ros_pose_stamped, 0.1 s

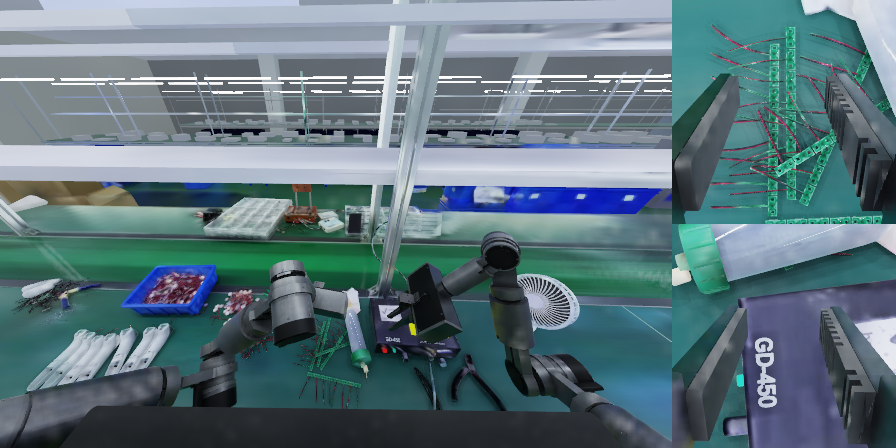R 431 -149 135, 10 49 -87, 99 -16 3, 28. L 454 50 143, 39 -9 -92, -21 -98 1, 33. Base. Camera 138 2 638, 84 1 -54, 1 -100 0
right_pose: {position: {x: 0.4314, y: -0.1486, z: 0.1354}, orientation: {x: -0.733, y: -0.630, z: -0.203, w: 0.157}}
right_gripper: {position: 0.0277}
left_pose: {position: {x: 0.4544, y: 0.0495, z: 0.1426}, orientation: {x: 0.974, y: -0.101, z: 0.202, w: 0.024}}
left_gripper: {position: 0.0325}
base: {forward: 0.0000, left: 0.0000, turn_left: 0.000}

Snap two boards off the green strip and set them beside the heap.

right_pose: {position: {x: 0.4314, y: -0.1486, z: 0.1353}, orientation: {x: -0.733, y: -0.631, z: -0.203, w: 0.156}}
right_gripper: {position: 0.0279}
left_pose: {position: {x: 0.4640, y: 0.0475, z: 0.1290}, orientation: {x: 0.980, y: -0.103, z: 0.170, w: 0.018}}
left_gripper: {position: 0.0200}
base: {forward: -0.0001, left: 0.0000, turn_left: 0.000}
